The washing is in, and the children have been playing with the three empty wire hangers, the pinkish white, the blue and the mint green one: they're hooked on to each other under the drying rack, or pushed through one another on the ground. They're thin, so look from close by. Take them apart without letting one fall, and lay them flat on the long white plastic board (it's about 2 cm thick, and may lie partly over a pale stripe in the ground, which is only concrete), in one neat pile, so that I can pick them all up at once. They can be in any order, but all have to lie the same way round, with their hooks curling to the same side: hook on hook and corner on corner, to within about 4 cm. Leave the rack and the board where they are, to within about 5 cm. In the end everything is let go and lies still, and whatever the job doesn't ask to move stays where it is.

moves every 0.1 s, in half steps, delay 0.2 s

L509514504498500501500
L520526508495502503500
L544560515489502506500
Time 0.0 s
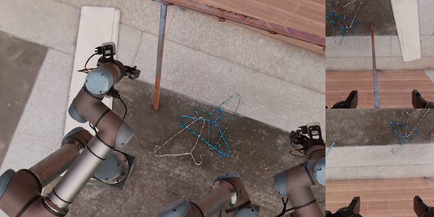C581 R632868284516589543407499537087 L462867352516589543407500536088

L566592522482504509500
L593630526477504512500
L613660529472506515500
L627684526469506519493
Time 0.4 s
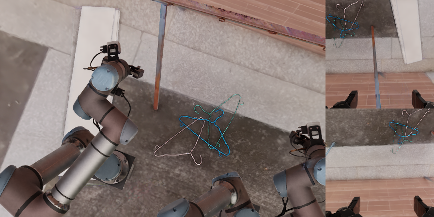C581 R632868284516589543407499537087 L468874354514591538407499537088

L633698520467506520493
L635706512468506521491
L634710506468506521490
L634712497471506522493
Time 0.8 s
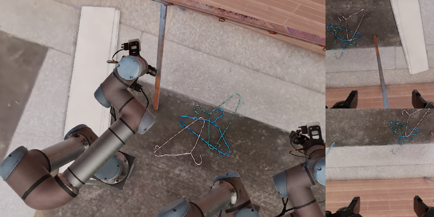C581 R632868284516589543407499537087 L483896357508596526408497540082

L633712491473506521495
L631712483475506522494
L631714478477506521495
L630714472479506520494
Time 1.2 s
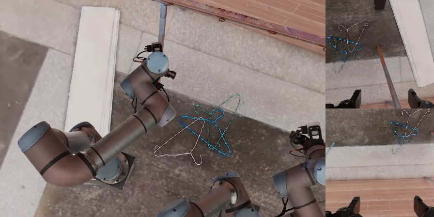C581 R632868284516589543407499537087 L499921357500599514410494542076

L629714470481506519495
L629714466483504518493
L631712465486504516494
L630712463488504515493
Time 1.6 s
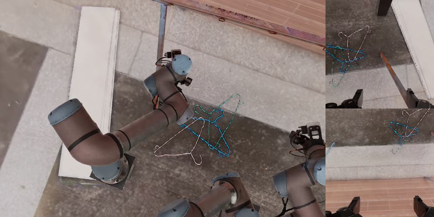C581 R632868284516589543407499537087 L515947354492600506411490545071

L631712460490504512494
L630714458491504509493
L630714458493502508494
L627714458494502506493
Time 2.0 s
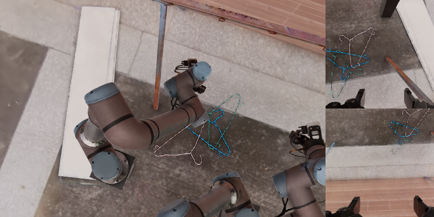C581 R632868284516589543407499537087 L531972350486599501413487547065

L627714458496502505494
L624716457498502501493
L623718455499502498494
L621718454501502497494
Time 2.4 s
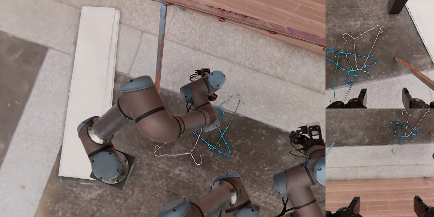C581 R632868284516589543407499537087 L546997345484599499414486548058

L621720454500502496495
L618720453501502493500
L615722453502502490500
L613722453502502487500
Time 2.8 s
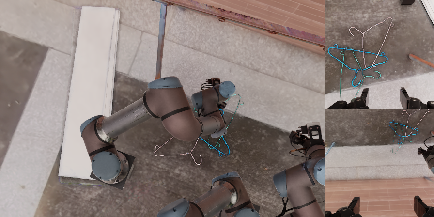C581 R632868284516589543407499537087 L561999340485599499414487549053

L611724453504502486500
L609724454505502484500
L606726453506502481500
L606726453506502477500
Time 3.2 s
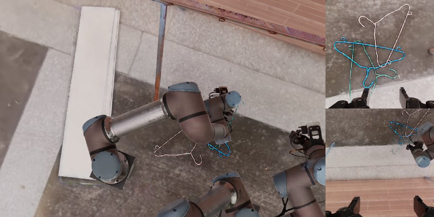C581 R632868284516589543407499537087 L575999335490600500414491550052

L604726454507504474500
L597710457507504474500
L589696459508504473500
L573658468507502478500
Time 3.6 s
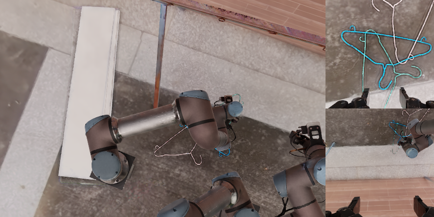C581 R632868284516589543407499537087 L588999330500600503414498551052

L557624474506502481500
L536582483504500486500
L521550489502500492500
L511528494
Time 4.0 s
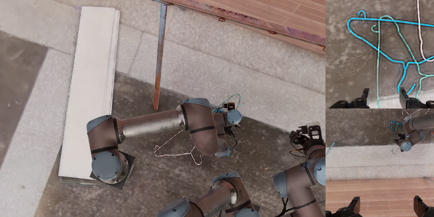C581 R632868284516589543407499537087 L597999326509599506415505552052

L504514498
L500508500
L500506500
L497504499
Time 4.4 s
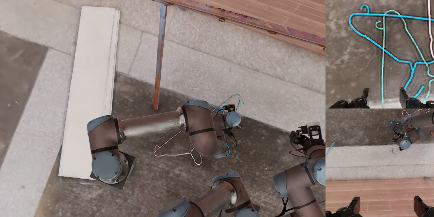C581 R632868284516589543407499537087 L599999325511599506415506552052

hold
hold
hold
hold
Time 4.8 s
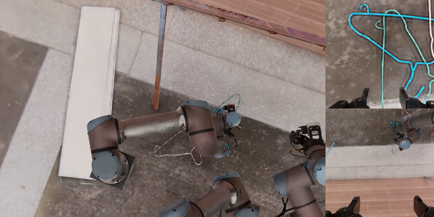C581 R632868284516589543407499537087 L598999325511599506415506552052

L503518501500500500493
L506536503500502500493
L512566505502502499483
L515590508502502499483
L515598508502502499488
L515598508500500500490
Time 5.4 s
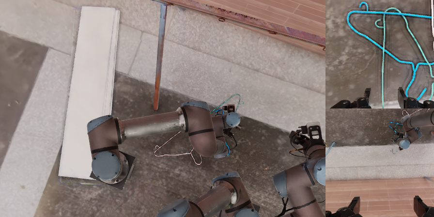C581 R632868284516589543407499537087 L599999326511599507415506552045

L511582508
L508566507
L506546506
L504532503
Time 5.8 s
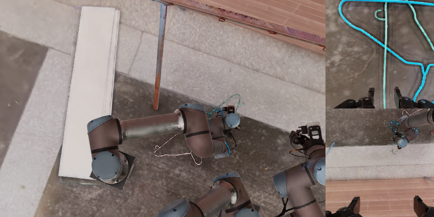C581 R632868284516589543407499537087 L601999326512599507415506552035

L504522503
L503514501
L501508502500500500464
L501504502500500500464
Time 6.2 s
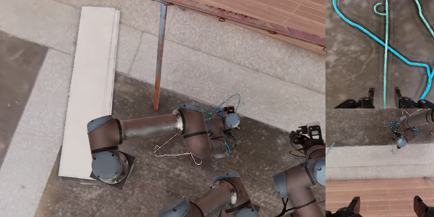C581 R632868284516589543407499537087 L601999327511599507415506552035

L501502502500500500464
hold
L501500502500500500477
L500500500500500500492
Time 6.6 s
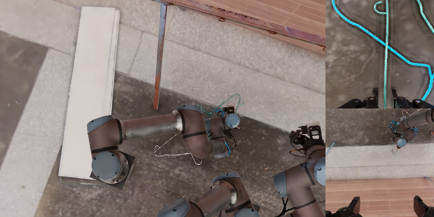C581 R632868284516589543407499537087 L601999327511599507415506552008

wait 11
L503494501503500496496
L503488501504500495496
L502480504511500494496
L504470503514500493496
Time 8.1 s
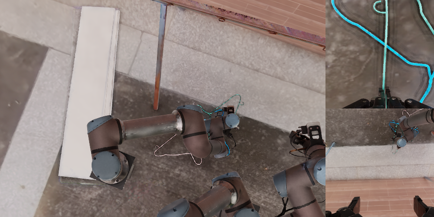C581 R632868284516589543407499537087 L601999327512599507415506552004

L506456508523500488496
L508446511528500485496
L517440527532500483496
L522438541532500483496
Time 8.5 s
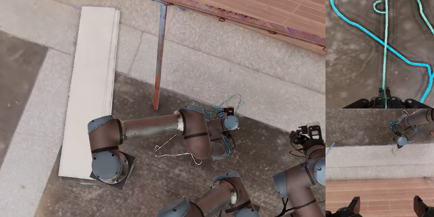C581 R632868284516589543407499537087 L601999327515598514415506552004

L526438549525500487496
L529438555518500491496
L527442547511500494496
L522444541505500497496
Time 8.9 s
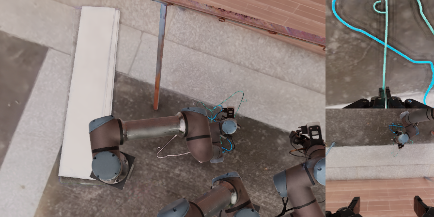C581 R632868284516589543407499537087 L604999331521594525415505553004

L515458528
L509472518
L504484512
L501492506
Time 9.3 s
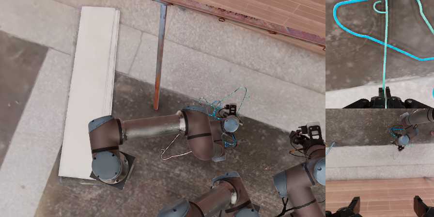C581 R632868284516589543407499537087 L606999336523593527416505553004

L500494504
L502496504
hold
hold
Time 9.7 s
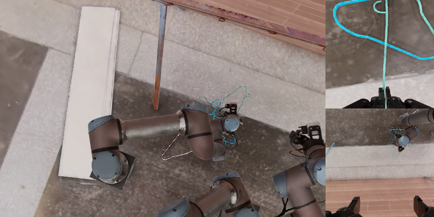C581 R632868284516589543407499537087 L607999336523593528416505553004

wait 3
L497500495507500496496
L494498489516500492496
L490488481528500485496
L482482471539500479496
L478472467545500478496
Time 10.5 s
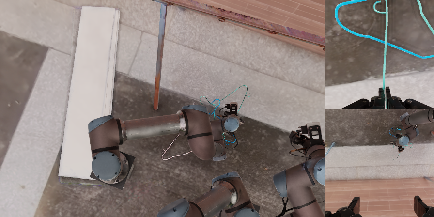C581 R632868284516589543407499537087 L607999336525592531416505554004

L476460463547500477496
L476452463547500477496
L475448461547500477496
L475446461547500477496
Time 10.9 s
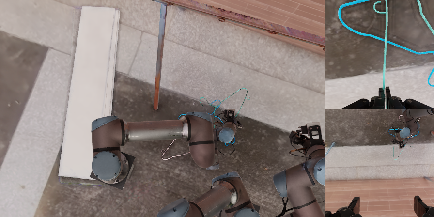C581 R632868284516589543407499537087 L606999333533582548416502554004

L474446459547500477496
L474446464547500477496
L477448469549500476496
L483458482539500479496
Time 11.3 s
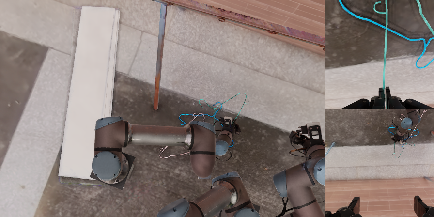C581 R632868284516589543407499537087 L604999328540567562416500554004

L490470494530500484496
L493482499519500490496
L495492503511500494496
L496498502506500499496
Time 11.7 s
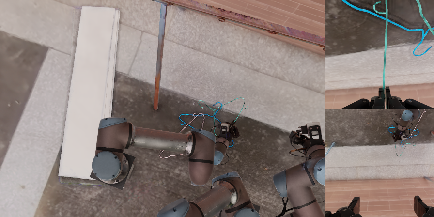C581 R632868284516589543407499537087 L602999326545553572416498554004

L496502500
L496504500
L495506498
L495506498
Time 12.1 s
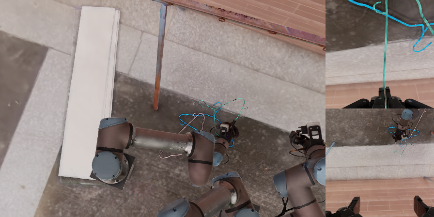C581 R632868284516589543407499537087 L602999327546551573416498554004

L495504498
L497502499
hold
hold
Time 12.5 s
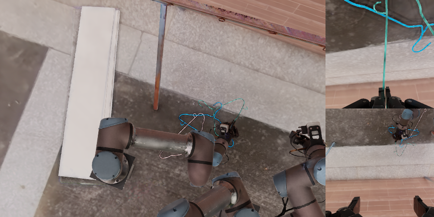C581 R632868284516589543407499537087 L602999327545551573416497554004

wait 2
L501488502
L501476502
L492462520490502503496
L487450539483504507496
L454470567465510519496
L424490592450514529496
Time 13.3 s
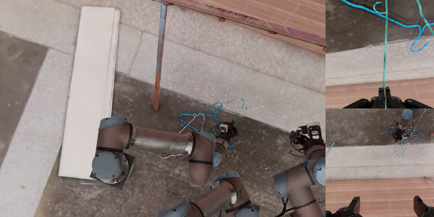C581 R632868284516589543407499537087 L601999328545553572416497555004

L380524589436518538496
L343550576427522546496
L315570535422526548496
L298580494419530552496
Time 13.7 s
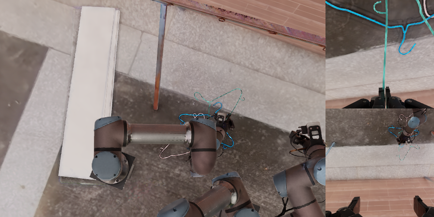C581 R632868284516589543407499537087 L590999338540572556420498560004

L297574442417532553496
L304566403415536554496
L325534362415538557496
L343506336416540560496
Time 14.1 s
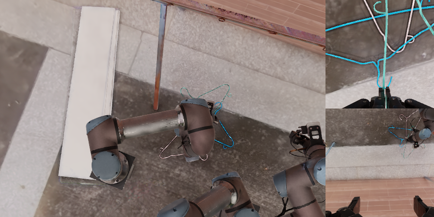C581 R632868284516589543407499537087 L566999337526594524428502570004

L356460327423538564496
L364424330429536567496
L350396358443530567496
L335378386455526565496
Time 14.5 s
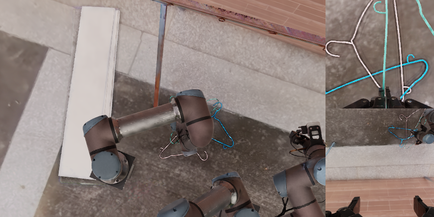C581 R632868284516589543407499537087 L547999317501599488439510579004

L311380426468518560496
L294386457479514554496
L279400488487506548496
L269414509492502540496
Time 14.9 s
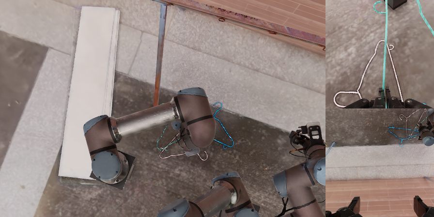C581 R632868284516589543407499537087 L526999304473592472444509583004

L263432524497496533496
L259444533499492528496
L258462540502486521496
L259476544506480515496
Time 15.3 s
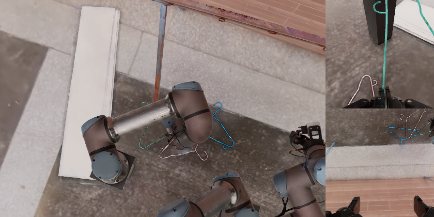C581 R632868284516589543407499537087 L498999305458585469444502583004

L261498550510472506496
L262520551513462500496
L273550564519450490496
L286576575526442481496
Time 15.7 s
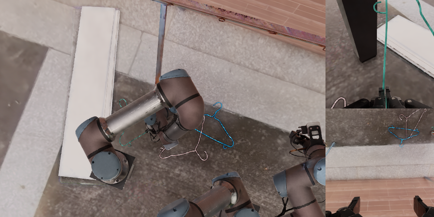C581 R632868284516589543407499537087 L469999311457584468436497577004

L307602593536434474496
L322622608543428470496
L338632626551426468496
L346636641556424468496
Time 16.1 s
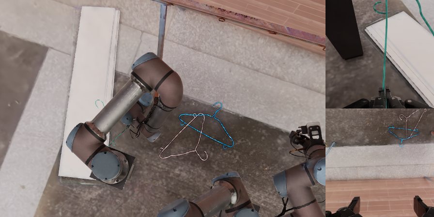C581 R632868284516589543407499537087 L445999321472591469419495558004

L354628643557430470496
L360618642556434473496
L382594619548448479496
L402572597539460484496
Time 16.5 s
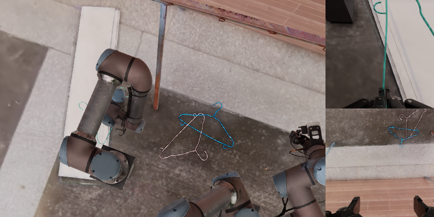C581 R632868284516589543407499537087 L427999338492598484405497530004

L433548565527474490496
L458528540517484493496
L477514521510492497496
L490508510505496497496
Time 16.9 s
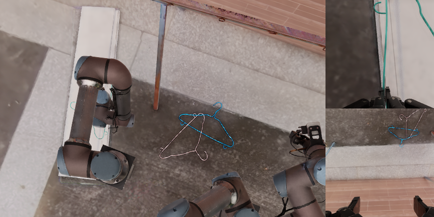C581 R632868284516589543407499537087 L416999349500600499401500514004

L494504506
L497502504
hold
hold
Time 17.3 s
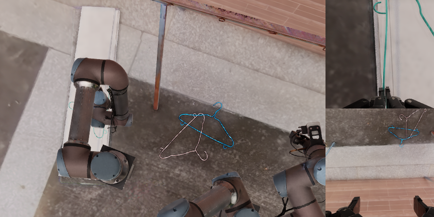C581 R632868284516589543407499537087 L415999350501600501401501512004

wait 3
L488500499499502503496
L475500500499504503496
L440500502499512503496
L410498505499518503496
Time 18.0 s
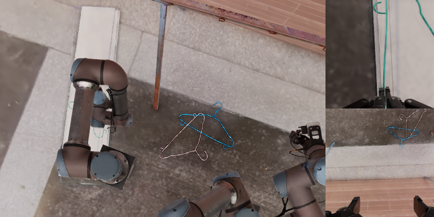C581 R632868284516589543407499537087 L414999350501600501401501513004

L373496508499526503496
L345496510501532502496
L336496507501534502496
L338496507500534500496
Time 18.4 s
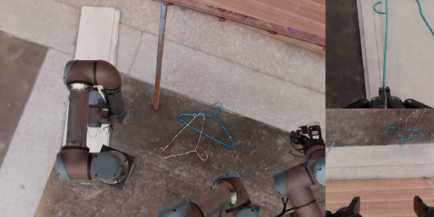C581 R632868284516589543407499537087 L403999350500600500402500521004

L364496504500528500496
L391496503500524500496
L427498503500516500496
L454498504500510500496
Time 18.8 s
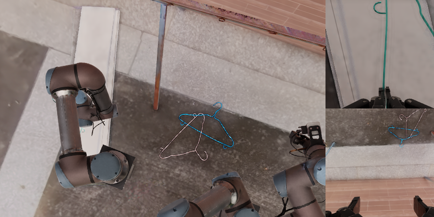C581 R632868284516589543407499537087 L385999350500600500406500534004

L475498504
L488498504
L493496504
L496496505
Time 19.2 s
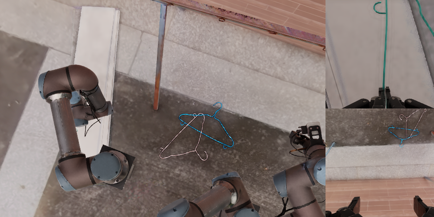C581 R632868284516589543407499537087 L380999350500600500407500538004

L497496504
L499498503
hold
hold
